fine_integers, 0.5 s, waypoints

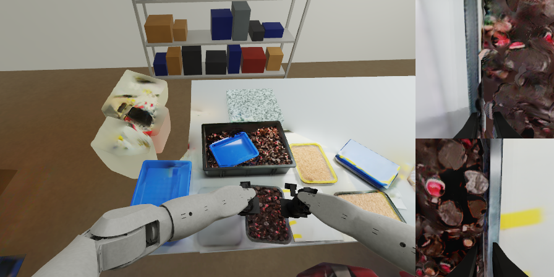R 506 -267 24, 16 9 -98, -8 -99 -10, 14. L 517 -109 21, 12 -22 -97, -8 -97 21, 14. Base. Camera 158 61 915, 66 1 -75, 0 -100 -1
50585,-26734,2411,-30323,1400,-2454,1447,51682,-10886,2093,29119,-951,1953,1402,0,0,0

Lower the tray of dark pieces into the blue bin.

49567,-26376,6667,-30419,1429,-2165,0,50678,-10543,6449,29213,-986,1781,0,0,3,-2
